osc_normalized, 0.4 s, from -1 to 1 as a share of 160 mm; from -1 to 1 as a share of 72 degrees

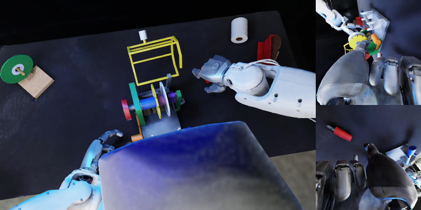R 435 -167 59, 8 -1 -100, -93 -37 -7, 39, tips -50 -70 202, -48 -121 202, -26 -75 100, -5 -78 94, 13 -85 83. L 258 138 77, 27 -86 -44, 65 50 -58, 46, tips -47 69 198, -48 126 199, -25 76 99, -4 78 94, 15 84 84. Camera 175 37 814, 25 -3 -97, -13 -99 0

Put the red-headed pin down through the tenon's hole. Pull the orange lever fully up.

[0.099, -0.145, -0.082, -0.237, -0.078, 0.050, 0.25, 0.003, -0.007, -0.001, 0.003, 0.009, -0.002, 0.000, 0.000, 0.000, 0.000, 0.000, 0.000, 0.000, 0.000, 0.000, -0.008, -0.007, -0.006, 0.000, 0.000, 0.000, 0.06, 0.000, 0.000, 0.000, 0.000, 0.000, 0.000, 0.000, 0.000, 0.000, 0.000, 0.000, 0.000, 0.000, 0.000, 0.000]
